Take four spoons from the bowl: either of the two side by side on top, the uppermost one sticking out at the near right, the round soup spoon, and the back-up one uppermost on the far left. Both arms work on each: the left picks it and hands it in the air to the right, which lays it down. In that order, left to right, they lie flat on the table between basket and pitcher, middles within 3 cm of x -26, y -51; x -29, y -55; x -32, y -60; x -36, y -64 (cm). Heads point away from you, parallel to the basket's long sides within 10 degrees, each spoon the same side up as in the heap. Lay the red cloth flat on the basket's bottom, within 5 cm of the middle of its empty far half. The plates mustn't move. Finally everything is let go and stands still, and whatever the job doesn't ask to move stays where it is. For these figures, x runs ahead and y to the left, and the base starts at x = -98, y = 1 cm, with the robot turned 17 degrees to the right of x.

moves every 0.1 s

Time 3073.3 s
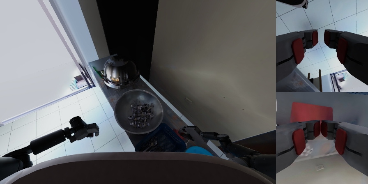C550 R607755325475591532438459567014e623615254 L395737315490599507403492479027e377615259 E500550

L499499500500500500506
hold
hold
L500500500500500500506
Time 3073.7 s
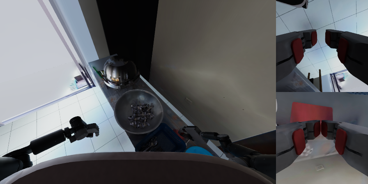C550 R607755325475591532438459567014e623615254 L395737315490599507403492479031e377615259 E500550

L500499500500500500506
hold
hold
L500500500500500501509
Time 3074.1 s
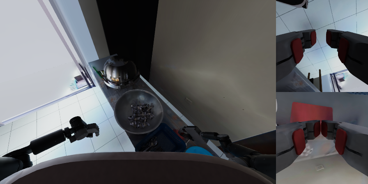C550 R607755325475591532438459567014e623615254 L395737315490599507403492479033e377615259 E500550

hold
hold
L500499500500500500507
hold
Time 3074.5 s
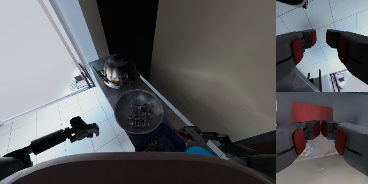C550 R607755325475591532438459567014e623615254 L395737315490599507403491479028e377615259 E500550

hold
L500500499500500500506
hold
hold
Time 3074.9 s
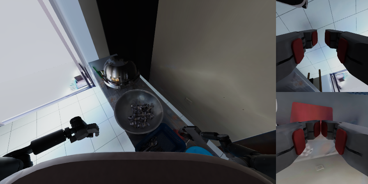C550 R607755325475591532438459567014e623615254 L395737315489599507403491479025e377615259 E500550

L500499500500500500505
L500499500500500500506
hold
hold
